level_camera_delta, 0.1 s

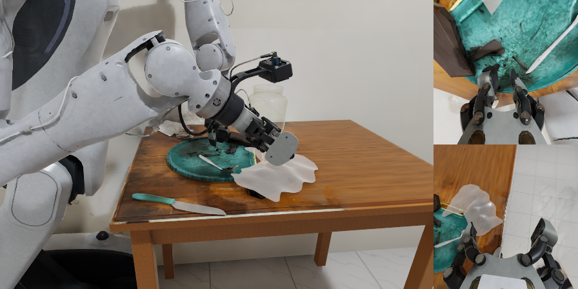R 117 202 496, 78 59 20, 25 0 -97, 121. L -1 323 811, 0 100 0, -51 0 -86, 20. Camera 364, 0 38 92, 100 0 0

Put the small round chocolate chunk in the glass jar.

L500518501500500500501
